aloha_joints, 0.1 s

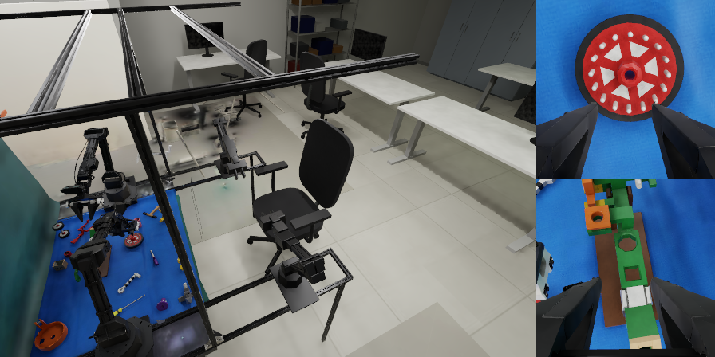R joints -14 -24 41 0 24 -1, 92 -108 235, 18 72 -67, 97 -24 0, 33. L joints -5 27 -7 -2 49 11, -48 -58 98, -5 -24 -97, -97 24 -1, 36. Camera -346 1033 1182, -32 -70 -63, -91 42 0
[-0.079, 0.468, -0.115, -0.040, 0.857, 0.189, 0.54, -0.240, -0.416, 0.714, -0.006, 0.420, -0.013, 0.50]

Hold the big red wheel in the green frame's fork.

[-0.085, 0.474, -0.131, -0.041, 0.867, 0.192, 0.53, -0.240, -0.416, 0.714, -0.006, 0.420, -0.013, 0.52]
